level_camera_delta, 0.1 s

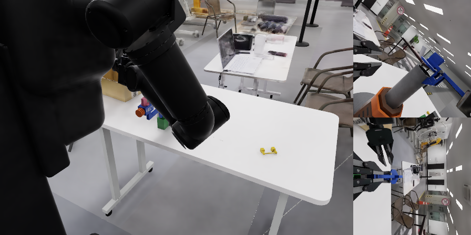R -53 353 974, 50 22 84, 86 1 -51, 8. L -34 433 1134, 99 12 10, -1 70 -72, 16. Camera 631, 0 52 85, 100 1 0

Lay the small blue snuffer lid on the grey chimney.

R501504500499500500492 L500500500500500500501
